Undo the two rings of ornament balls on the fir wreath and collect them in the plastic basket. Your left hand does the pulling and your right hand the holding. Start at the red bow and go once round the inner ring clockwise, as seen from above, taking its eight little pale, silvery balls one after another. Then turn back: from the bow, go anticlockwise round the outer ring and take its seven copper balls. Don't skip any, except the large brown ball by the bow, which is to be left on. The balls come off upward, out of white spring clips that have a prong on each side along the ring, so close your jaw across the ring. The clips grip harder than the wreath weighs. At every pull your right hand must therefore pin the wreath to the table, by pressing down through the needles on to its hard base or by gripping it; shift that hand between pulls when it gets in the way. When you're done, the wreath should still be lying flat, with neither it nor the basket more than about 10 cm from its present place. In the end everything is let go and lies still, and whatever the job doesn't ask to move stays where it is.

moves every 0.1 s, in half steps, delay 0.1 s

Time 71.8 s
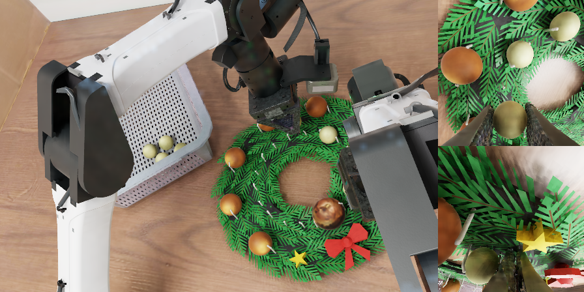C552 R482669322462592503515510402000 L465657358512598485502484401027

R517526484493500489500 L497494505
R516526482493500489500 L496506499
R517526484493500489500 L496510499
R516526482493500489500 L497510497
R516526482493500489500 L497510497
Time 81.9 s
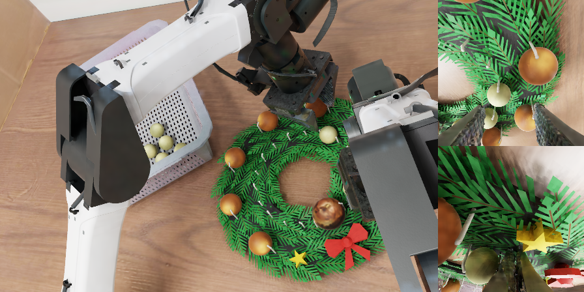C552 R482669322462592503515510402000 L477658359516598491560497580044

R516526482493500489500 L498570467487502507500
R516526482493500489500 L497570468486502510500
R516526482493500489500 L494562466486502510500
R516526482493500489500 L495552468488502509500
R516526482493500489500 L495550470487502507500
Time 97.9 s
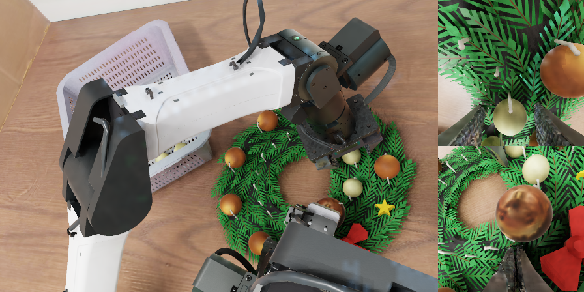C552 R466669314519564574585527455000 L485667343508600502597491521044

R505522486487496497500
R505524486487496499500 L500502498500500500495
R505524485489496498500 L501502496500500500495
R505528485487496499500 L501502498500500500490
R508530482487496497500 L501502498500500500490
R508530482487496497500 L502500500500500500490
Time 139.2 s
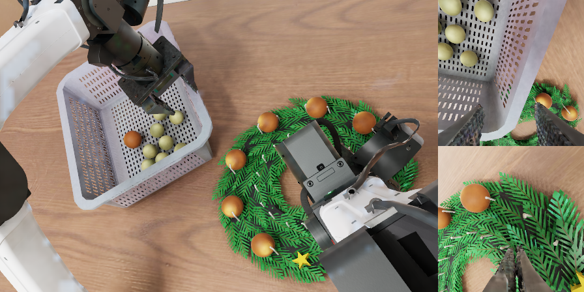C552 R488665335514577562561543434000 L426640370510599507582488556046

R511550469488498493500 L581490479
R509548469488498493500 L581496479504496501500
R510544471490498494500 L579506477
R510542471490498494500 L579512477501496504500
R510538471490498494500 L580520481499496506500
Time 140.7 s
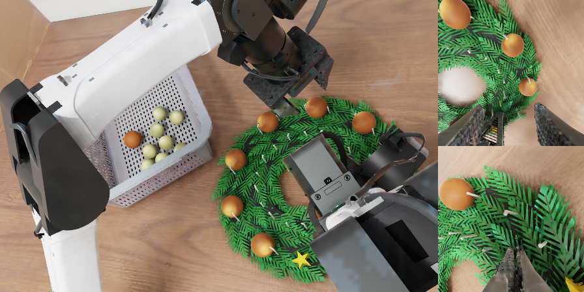C552 R489669333514577562562542434000 L479643356515598510584482552046

R508526480489498496500 L571574489501496506500
R508524480491498496500 L556582495502496508500
R508526480489498496500 L542584496502498508500
R508526480489498496500 L529578499502498508500
R508526480489498496500 L516572500502498508500
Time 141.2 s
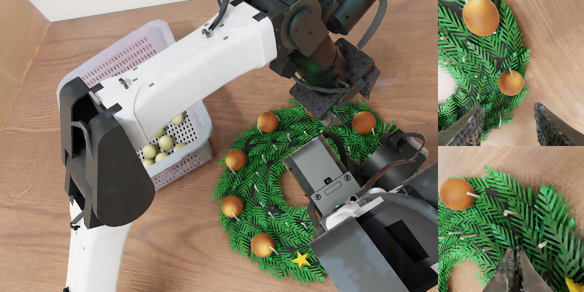C552 R489669333514577562562542434000 L490653355515598511583481552046

R506524480491498496500 L511566502502498508500
R506524480491498496500 L506562499502498510500
R508526480489498496500 L501564494500500510500
R508524480489498496500 L498562490499500513500
R506524480489498496500 L495564487497500513500
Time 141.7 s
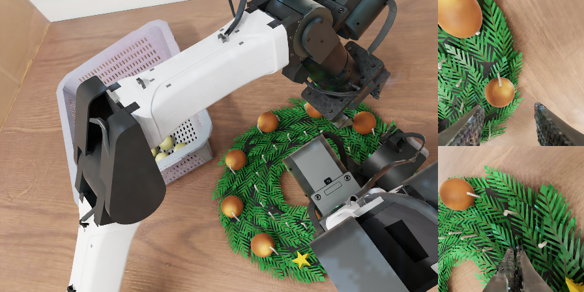C552 R489669333514577562562542434000 L493656357518598513582478552046

R506524480489498496500 L493570487497500513500
R506524482491498496500 L495570487497500513500
R506524482491498496500 L490570486497500513500
R508524480489498496500 L490566484497500515500
R508524480489498496500 L488562484497500515500
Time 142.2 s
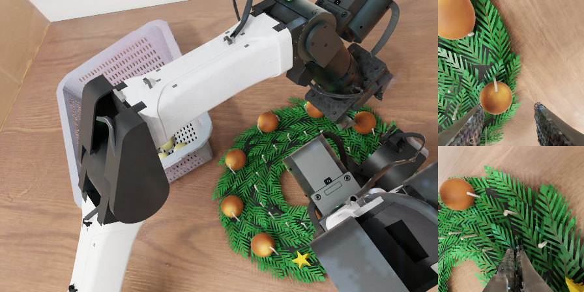C552 R489669333514577562562542434000 L493658357518597513582478552046

R506524480489498496500 L488558484497500515500
R506524480491498496500 L488556484497500513500
R506524482491498496500 L490556484497500513500
R508524480489498496500 L490556484497500513500
R508524480489498496500 L490546486496500511500
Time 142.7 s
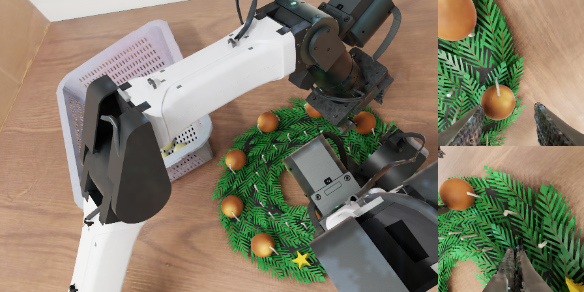C552 R489669333514577562562542434000 L493660357516598514582479552046

R506524480489498496500 L491542488496500509500
R506524480491498496500 L493538489496500507500
R506524482491498496500 L494526493495500505500
R508524480489498496500 L500490502
R508524480489498496500 L503484503
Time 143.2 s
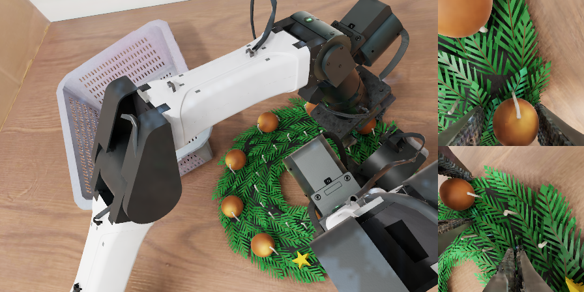C552 R489669333514577562562542434000 L491668355511599511584485553046

R506524480489498496500 L503482503
R506524480491498496500 L503484503
R506524482491498496500 L503484503
R508524480489498496500 L503484503
R508524480489498496500 L503484503
R506524480489498496500 L503484503
R506524480491498496500 L503484503
R506524482491498496500 L503482503
R508524480489498496500 L503484503
R508524480489498496500 L506474507
R506524480489498496500 L508466508
R506524480491498496500 L511464510503500495495
R506524482491498496500 L513464511505500495495
R508524480489498496500 L511464510504500493490
R508524480489498496500 L509466510503500495490
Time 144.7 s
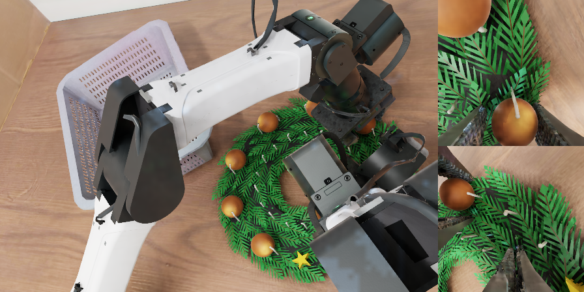C552 R489669333514577562562542434000 L492668355510599511584485553038

R506524480489498496500 L506466507503500495490
R506524480491498496500 L506466507503500495490
R506524482491498496500 L508460508503500495495
R508524480489498496500 L509452510503500495495
R509526479488500495500 L515438511503500493495
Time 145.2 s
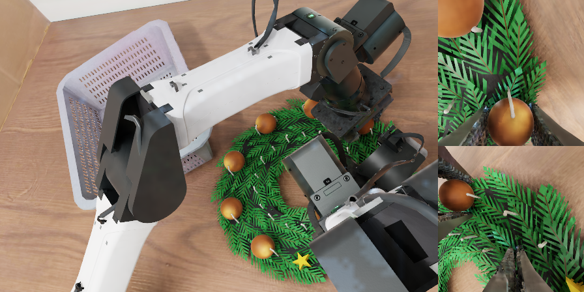C552 R488669333514577563562543434000 L491667355508599511584487553035

R508526480489500496500 L519422512504502489505
R508524482491500496500 L521402511505502486500
R508524482489498496500 L524388513508502484500
R508524482489498496500 L518414516509500486500
R508524482489498496500 L513442513507500488500
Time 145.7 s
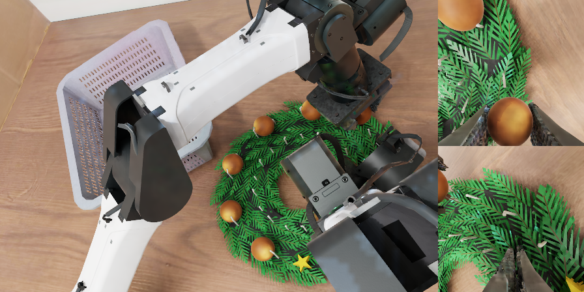C552 R488669333514576563562542434000 L492657355508599509584489553034

R508522482489498498500 L511458510508500490500
R506522482489498498500 L509464510506500490500
R506524482489498496500 L509464510506502490500
R506522482489498498500 L509464510506502490500
R506522482489498498500 L506464509506500490500
R506522482491498498500 L506466507506500492500
R506522482489498498500 L506472507504500493500
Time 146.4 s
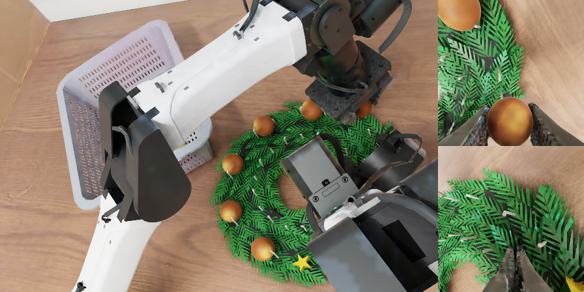C552 R488669333514576563562542434000 L492654356509599510584487553034

R508524480489498496500 L503490505
R508524480489498496500 L503504503
R506522482489498498500 L502506500
R508524482489498496500 L500506498
R506522482489498498500 L500506500
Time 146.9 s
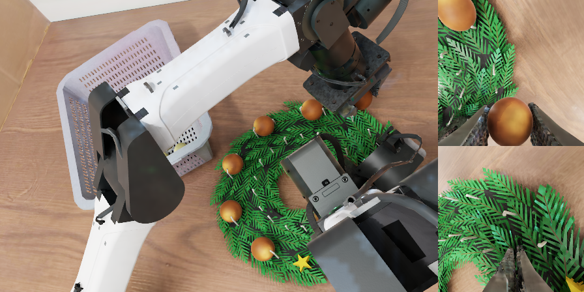C552 R488669333514576563562542434000 L493651356512598513583483553033

R506522482489498498500 L500506498
R506522482489498498500 L500506498
R506522482489498498500 L500506498
R506522482489498498500 L500506498
R506522482491498498500 L500506498
R506522482491498498500 L498506499
R508524480489498496500 L498506499
R504508493489498496500 L481500507498496500500
R499490506489498496500 L462492515498492500500
R496470511491498498500 L440484524496484499500
R495452514 L426466534497478497500
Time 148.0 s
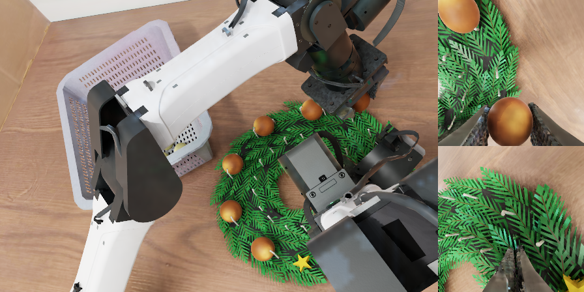C552 R488669332516579559563538432000 L491652357511599511582485554033

R493428516 L420456537497474495500
R492404520510498506500 L421458533497472495500
R486398538511500514500 L423466531495470495500
R485406549508500519500 L422472527493470497500
R487430557500498525500 L422474527493470497500
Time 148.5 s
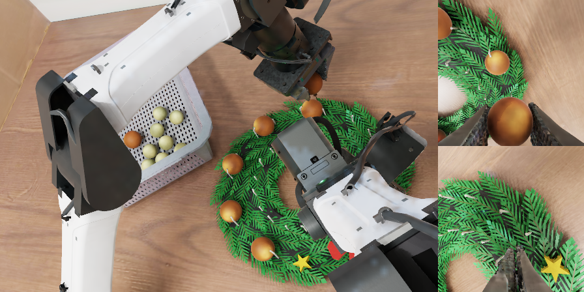C552 R490662330517584551563530429000 L476646366512599511572483567033

R486444561493496530500 L420474525493468497500
R483460568487494534500 L417474524493468497500
R480478564484492535500 L417474522493468497500
R479488560482490537500 L417476522491470498500
R479488560482490537500 L417478522491470498500
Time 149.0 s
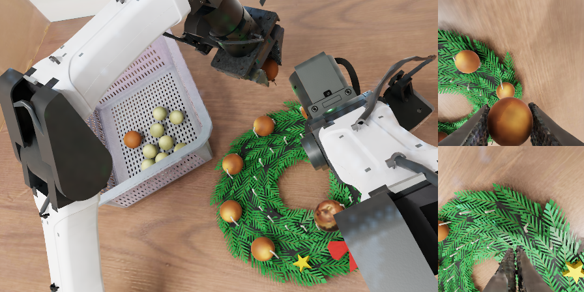C552 R490659339503593537556529422000 L458641374512599511557484581033

R478488563487492534500 L419480523493470496500
R478488565492492529500 L422478527495470495500
R480482548499492521500 L422476525495470495500
R486476536505494513500 L422478525493470496500
R489470525508494508500 L423478531497470495500
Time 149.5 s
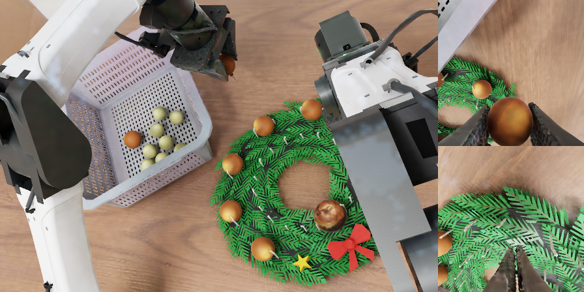C552 R489662345490596525553527419000 L443640380511599508542488590033

R492470527510496506500 L426478536499470494500
R494470526510496506500 L426488534497470497500
R496472526509498504500 L426494534495470497500
R499476521507498503500 L426508534493470497500
R498486511 L426524536491468498500
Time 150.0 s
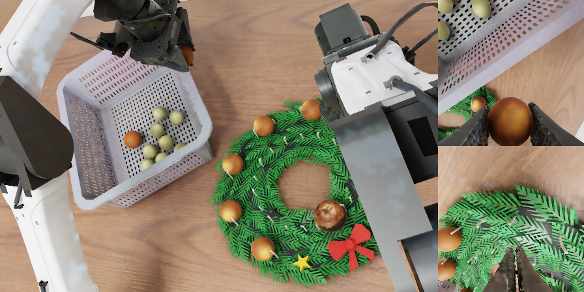C552 R488660347487595528553530421000 L425634389512599511523487596033

R499492506 L428542534487468499500
R500496502 L429550531487470497500
R500496502 L431558529487470497500
R500496502 L435562528489470496500
R500496502 L442572526489470498500
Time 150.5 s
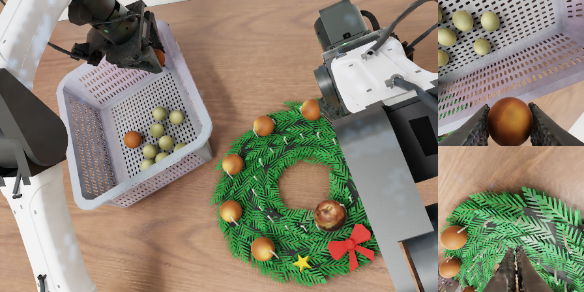C552 R488659348486595528554531421000 L411639394511599509506491599033

L451580526489468498500
L462594515487468497500
L467606508485468497500
L478614493483472498500
L485614487481476498500
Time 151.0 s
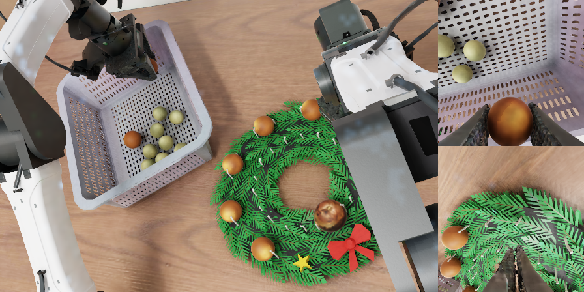C552 R488659348486595528554531422000 L402651401511599511489490599033

L492596481483480498500
L493578481485486499500
L493566481487490499500
L494554483487492499514
L495548481487492499513
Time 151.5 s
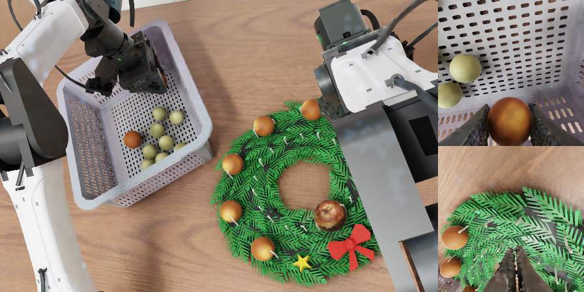C552 R488659348486595528554531421000 L401661401511599510482492598036

L496534482487492499507
L496524482487494499500
L494512483487494499500
L495506489490494500500
L495500497494494499500
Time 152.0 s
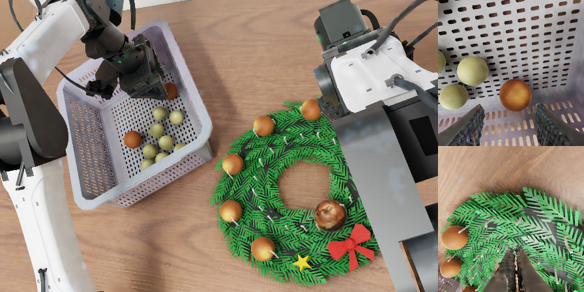C552 R488659348486595528554531421000 L401661400511599507482495598046

L496500499496494499500
L495502497494494499500
L495500497494494499500
L496500499496494499500
L496508499496494499500
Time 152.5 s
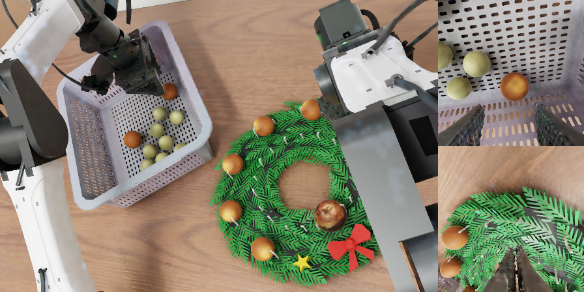C552 R488659348486595528554531421000 L401658400511599507482495598046

L495512497494494499500
L495514497494494499500
L495514497494494499500
L495518495494494499500
L495518495494494499500
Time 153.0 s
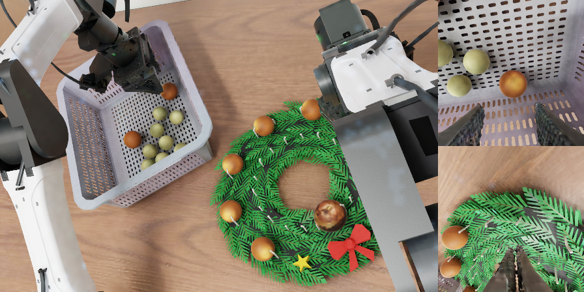C552 R488659348486595528554531421000 L401657400511599507481495598046

L497518497494496499500
L499516496
L500508498
hold
hold
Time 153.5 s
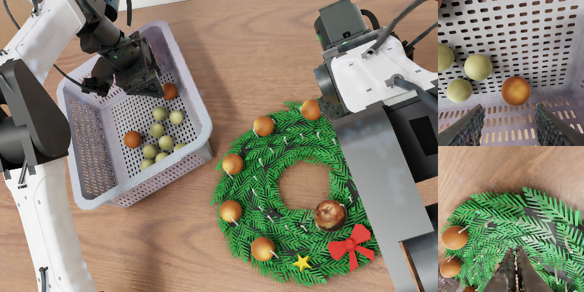C552 R488659348486595528554531421000 L400659400512599505479498598046

hold
R486498493496506499500
R472498486489510498500
R454498480483520498500
R439502475478526495500
R436514472473532490500
R442530473470536487500
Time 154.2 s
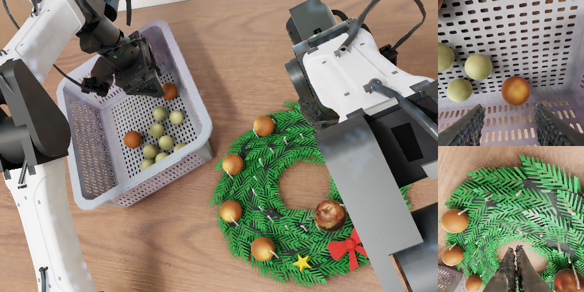C552 R481655344488597520548524416000 L400659400512599505479498598046

R448544469468538485500
R450546471470540485500
R461560474476536485500
R473572480480532484500
R493580481485522487500
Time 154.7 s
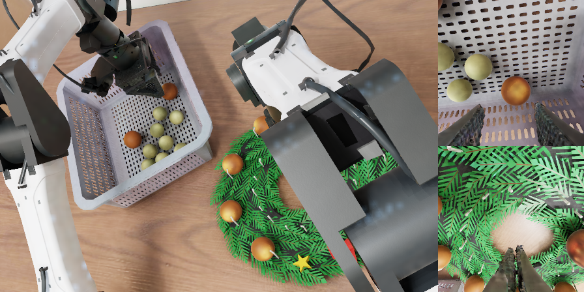C552 R468659339496600503531505405000 L400659400512599505479498598046

R507582486489514488500
R522572487491508490500
R536574479489504488500
R547564474489504488500
R558554476489502488500
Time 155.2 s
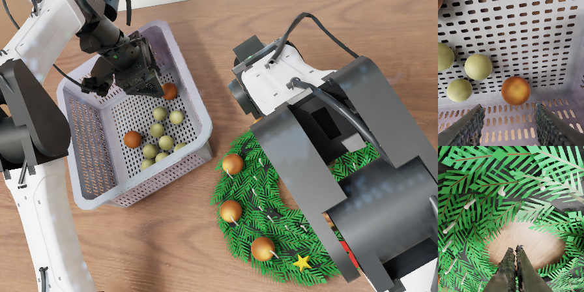C552 R468666340496600503526503404000 L400659400512599505479498598046

R562544477489500490500
R559534482492498492500
R557528482494496491500
R554522483496496493500
R554518483496496493500
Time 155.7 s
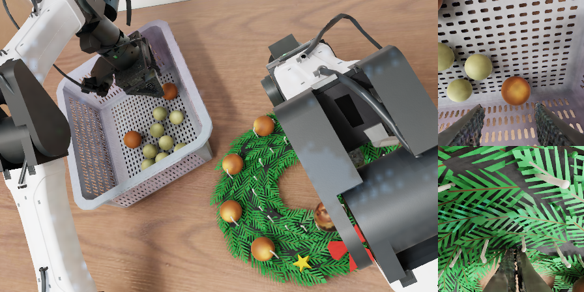C552 R478670339498600500524500403000 L400659400512599505479498598046

R559516482496496493500
R562516483496496493500
R562516483496496491500
R545518483496496491500
R530518480496496491500
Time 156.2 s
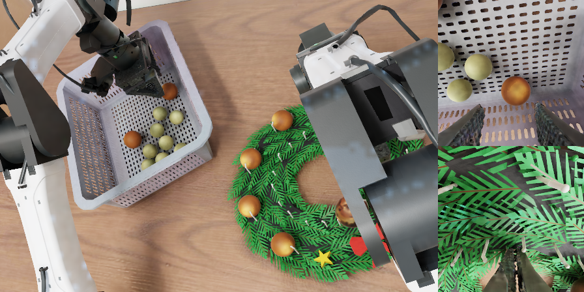C552 R486670340497600500524501403000 L400659400512599505479498598046

R511518479494496491500
R499514480494498491500
R495498479494498491500
R494482483496500491500
R494474491501494498500
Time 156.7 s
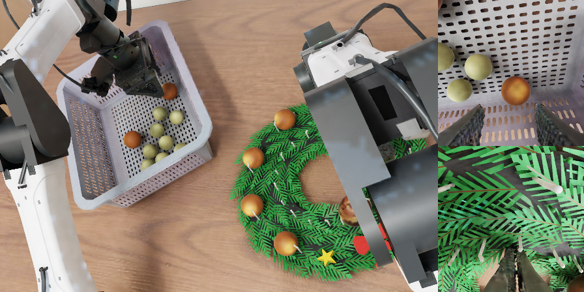C552 R487669337498600497525497403000 L400659400512599505479498598046

R493466504509486504500
R499462506513476511500
R501464504513466520500
R508470500512458524500
R514478499512456524500
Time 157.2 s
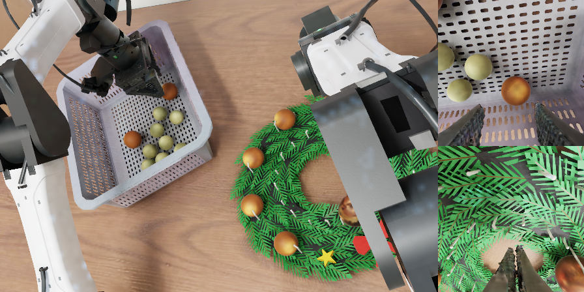C552 R487661340492600505535507407000 L400659400512599505479498598046

R516490498512452524500
R516496498514450525500
R517500502518450524500
R517502502518450524500
R505506495512462518500
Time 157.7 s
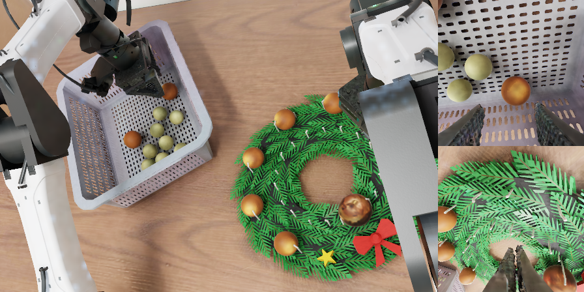C552 R494656344476596513554524419000 L400659400512599505479498598046

R501510496512464518500
R501512496514466517500
R505514497512468516500
R502518489507476511500
R498522490504480509500
